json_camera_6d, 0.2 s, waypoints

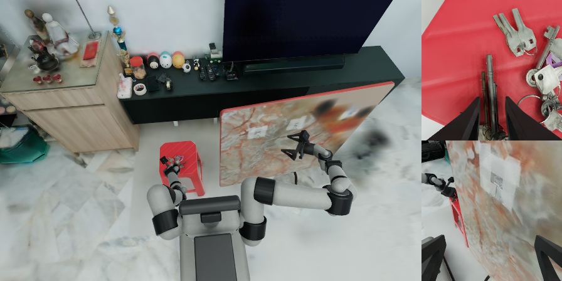R 385 16 1099, -80 -21 56, 50 -75 43, 89. L -280 207 1558, -14 3 99, 81 -58 14, 25. Camera 1463, -1 -51 -86
{"right": {"position": [0.385, 0.016, 1.099], "rotation": [-0.332, -0.630, -0.702, 0.502, -0.748, 0.435], "gripper": 0.089}, "left": {"position": [-0.280, 0.207, 1.558], "rotation": [-0.575, -0.816, -0.057, 0.805, -0.577, 0.137], "gripper": 0.025}}

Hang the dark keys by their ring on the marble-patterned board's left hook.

{"right": {"position": [0.385, 0.016, 1.099], "rotation": [-0.332, -0.630, -0.702, 0.501, -0.748, 0.434], "gripper": 0.089}, "left": {"position": [-0.277, 0.211, 1.560], "rotation": [-0.578, -0.814, -0.055, 0.804, -0.580, 0.133], "gripper": 0.024}}
